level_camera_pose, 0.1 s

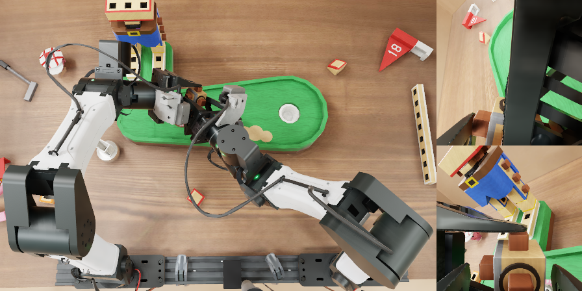R -53 744 318, -52 21 83, 72 63 29, 59. L -59 745 330, 87 47 17, -17 59 -79, 54. Camera 907, -1 96 28, 100 1 0
R487686329448521583572563529059 L485686332587547517483559421054

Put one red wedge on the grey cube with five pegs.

R486686330447521582572563530059 L485686332587547517483559421041
